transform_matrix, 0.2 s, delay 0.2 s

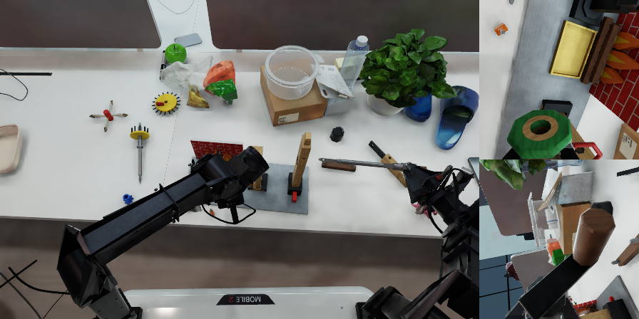R 310 -399 177, 90 37 -23, -26 3 -97, 22. L 293 39 149, 39 6 -92, 90 20 39, 21. Camera -20 -14 863, 48 3 -88, -2 -100 -4
right matrix: 0.354 -0.256 0.899 0.310 -0.927 0.028 0.373 -0.399 -0.121 -0.966 -0.228 0.177; gripper: 0.022
left matrix: -0.206 0.898 0.388 0.293 0.978 0.199 0.060 0.039 -0.024 0.392 -0.920 0.149; gripper: 0.021

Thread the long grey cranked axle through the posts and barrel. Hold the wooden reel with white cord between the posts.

right matrix: 0.364 -0.249 0.897 0.310 -0.924 0.025 0.382 -0.380 -0.117 -0.968 -0.221 0.172; gripper: 0.001
left matrix: 0.006 0.887 0.461 0.290 1.000 -0.004 -0.004 -0.023 -0.002 0.461 -0.887 0.162; gripper: 0.000
